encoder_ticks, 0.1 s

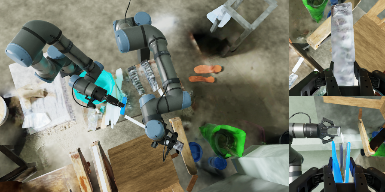R joints -51 -104 -135 54 91 89, 530 -43 322, 76 64 -9, -7 -6 -100, 37. L joints -99 -132 -38 -95 98 -50, 765 83 298, 10 13 -99, 65 -76 -3, 42. Camera 785 -20 1427, -23 10 -97, 39 92 0
1464,867,510,2662,3086,3058,37,921,547,1611,965,3169,1478,42

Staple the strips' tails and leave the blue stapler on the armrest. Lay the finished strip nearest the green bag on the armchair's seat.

1464,867,510,2662,3086,3058,36,911,580,1558,986,3170,1467,1
